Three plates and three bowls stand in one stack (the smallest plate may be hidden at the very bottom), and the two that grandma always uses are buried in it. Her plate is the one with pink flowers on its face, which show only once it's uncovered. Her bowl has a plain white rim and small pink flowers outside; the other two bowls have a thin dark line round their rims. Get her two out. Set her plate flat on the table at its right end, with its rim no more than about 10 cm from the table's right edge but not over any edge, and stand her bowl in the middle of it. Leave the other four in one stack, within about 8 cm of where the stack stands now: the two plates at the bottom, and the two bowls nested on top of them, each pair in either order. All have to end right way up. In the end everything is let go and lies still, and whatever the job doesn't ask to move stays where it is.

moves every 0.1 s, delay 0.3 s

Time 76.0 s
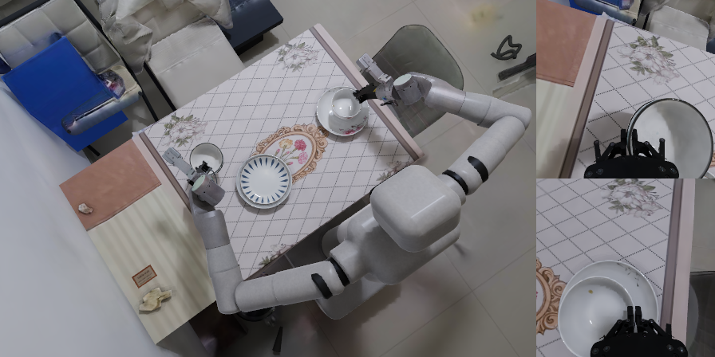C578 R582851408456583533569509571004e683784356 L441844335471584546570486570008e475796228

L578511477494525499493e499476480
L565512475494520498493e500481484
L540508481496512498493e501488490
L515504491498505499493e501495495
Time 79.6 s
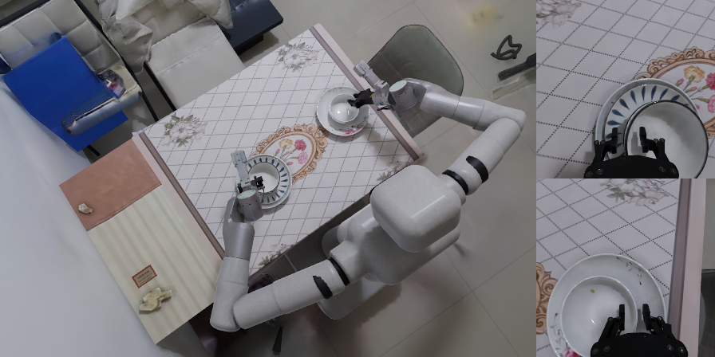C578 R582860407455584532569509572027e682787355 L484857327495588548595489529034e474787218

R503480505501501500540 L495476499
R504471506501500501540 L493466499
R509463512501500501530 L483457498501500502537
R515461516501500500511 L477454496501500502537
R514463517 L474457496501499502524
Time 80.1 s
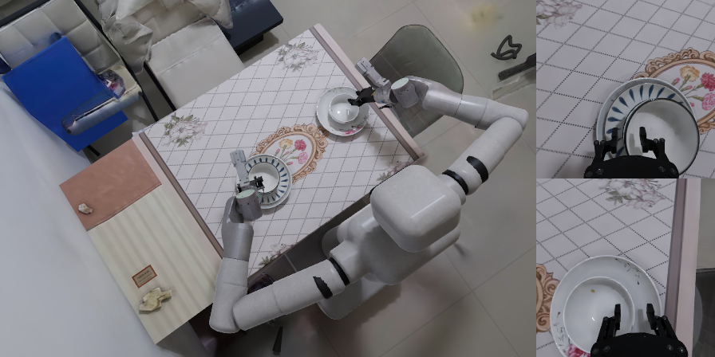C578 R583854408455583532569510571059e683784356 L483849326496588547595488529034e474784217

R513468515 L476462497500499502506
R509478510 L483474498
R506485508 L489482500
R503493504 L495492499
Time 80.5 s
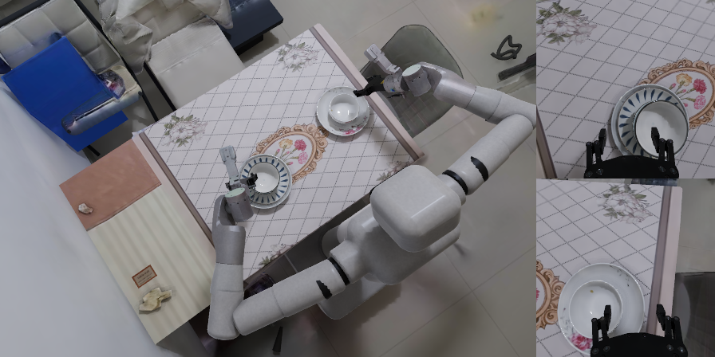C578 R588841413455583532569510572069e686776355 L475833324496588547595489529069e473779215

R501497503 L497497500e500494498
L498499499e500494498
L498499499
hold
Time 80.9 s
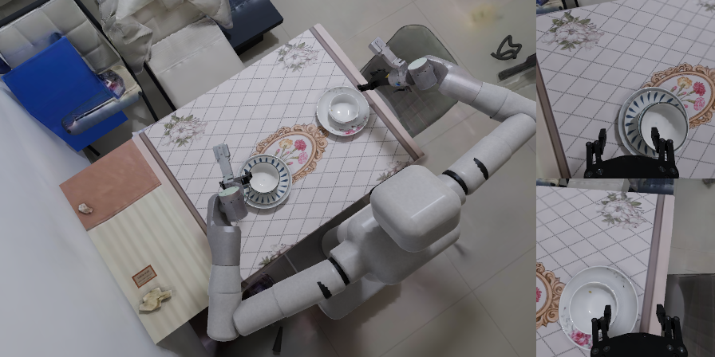C578 R589837415455583533569509572069e687773355 L473829324495588547595490529069e473777215

hold
hold
hold
hold
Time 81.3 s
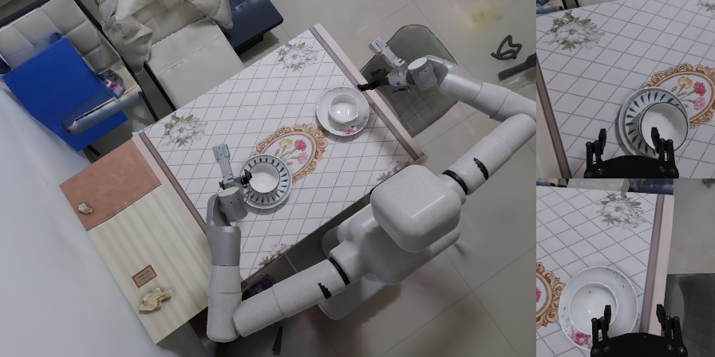C578 R589837415455583533569509572069e687773355 L473828323495588547595490529069e473776215

hold
hold
hold
hold
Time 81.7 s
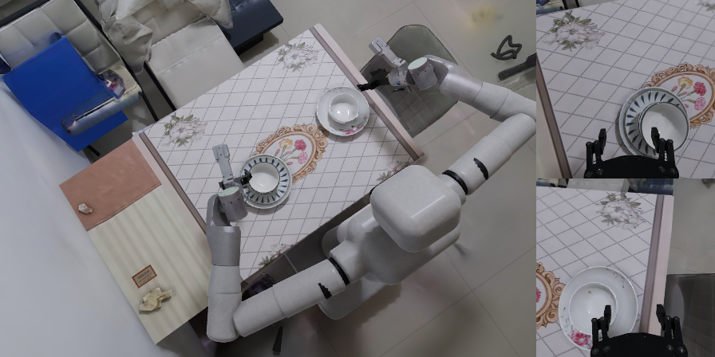C578 R589837415455583533569509572069e687773355 L473828323494588547595490529069e473776215

hold
hold
hold
hold
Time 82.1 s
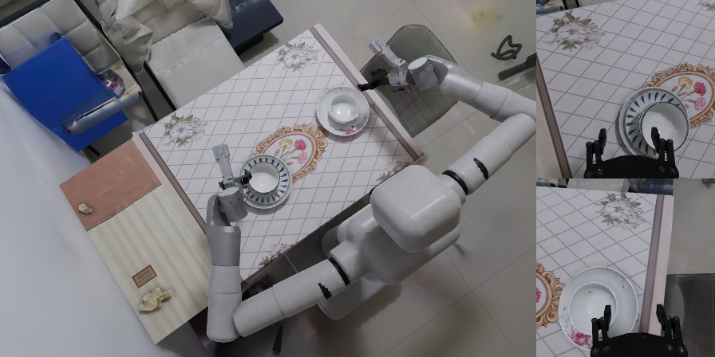C578 R589837415455583533569509572069e687773355 L472828323494588547595490529069e473776215

hold
hold
hold
hold
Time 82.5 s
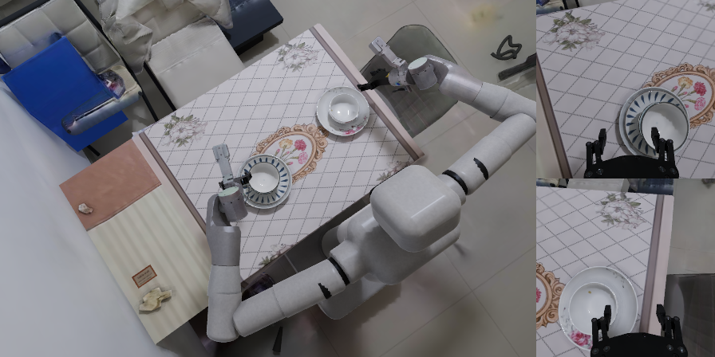C578 R589837415455583533569509572069e687773355 L472828323494588547595490529069e473776215

done
